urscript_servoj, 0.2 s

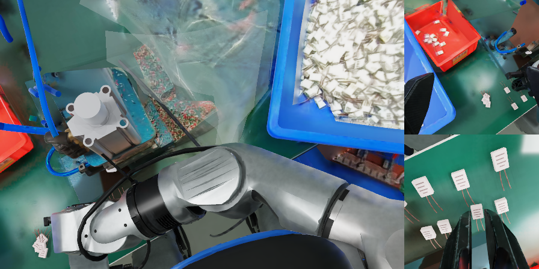R joints -77 26 96 42 -14 16 61, 153 166 14, 7 10 -99, 21 97 11, 10. L joints 23 41 73 -48 -17 74 -81, 161 285 205, 75 -30 -59, -34 -94 4, 82. Camera 103 12 747, 17 -6 -98, -34 -94 0
servoj([-1.3493, 0.4622, 1.6725, 0.7403, -0.2452, 0.2758, 1.0715]) # right
rq_move(224) # right
servoj([0.4034, 0.7076, 1.2689, -0.8442, -0.2953, 1.2839, -1.4178]) # left
rq_move(0) # left

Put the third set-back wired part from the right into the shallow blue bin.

servoj([-1.3746, 0.4423, 1.6539, 0.6835, -0.2417, 0.3096, 1.1053]) # right
rq_move(255) # right
